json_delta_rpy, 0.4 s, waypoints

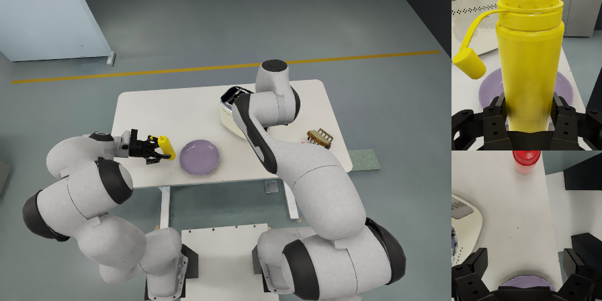R 402 -175 260, -4 1 -100, -98 19 4, 78. L 431 224 117, 4 -92 -38, -100 -5 1, 42. Camera -82 -31 1036, 48 -1 -88, -5 -100 -2

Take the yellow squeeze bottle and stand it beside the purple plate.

{"right": {"position": {"x": -28.9, "y": -121.6, "z": -38.5}, "rotation": {"roll": -0.7, "pitch": -2.4, "yaw": 1.4}}, "left": {"position": {"x": 6.6, "y": 45.9, "z": -47.7}, "rotation": {"roll": -0.6, "pitch": -0.3, "yaw": -2.8}, "grip": 0.03}}
